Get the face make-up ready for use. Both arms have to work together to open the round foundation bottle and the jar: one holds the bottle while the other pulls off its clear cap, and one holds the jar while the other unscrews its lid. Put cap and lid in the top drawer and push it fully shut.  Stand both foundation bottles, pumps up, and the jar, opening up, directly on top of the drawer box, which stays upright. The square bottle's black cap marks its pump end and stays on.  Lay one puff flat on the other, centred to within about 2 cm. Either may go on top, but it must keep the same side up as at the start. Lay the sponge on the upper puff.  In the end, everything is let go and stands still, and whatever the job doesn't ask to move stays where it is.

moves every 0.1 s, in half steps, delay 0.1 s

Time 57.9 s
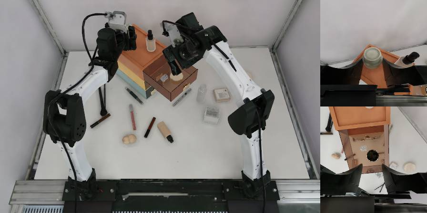C560 R515675396463581545578500563064 L463671438524508597597500476060

R520390469514498517460
R526394466514498517460
R519410485518496521460
R511410503528496529483
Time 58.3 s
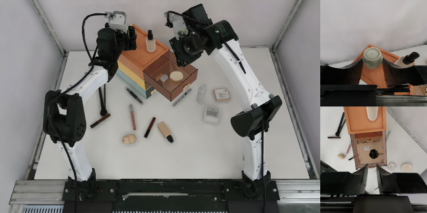C560 R517665393459578548577501563022 L463671438524508597597500476060

R510416510535494533488
R510424510541492536500
R511432503545492537500
R514436497549490539500
